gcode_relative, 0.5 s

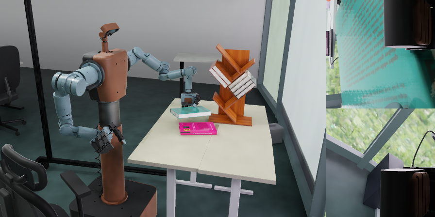R 276 -421 127, 78 1 -62, 0 100 1, 125, tips -78 -49 122, -115 -189 105, -91 -202 100, -14 -82 62, 5 -92 53. L 474 379 77, 39 -92 -2, -34 -12 -93, 21, tips -65 85 95, -74 119 110, -51 130 109, -12 83 62, 8 92 53. Camera 980 -1679 856, -32 88 -34, 94 34 0

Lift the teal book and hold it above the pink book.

T1 G91 G1 X1.3 Y0.5 Z-0.8 A0.0 B0.0 C0.0 S125.2
T2 G91 G1 X-1.1 Y2.2 Z-0.1 A0.0 B0.1 C-0.5 S12.7
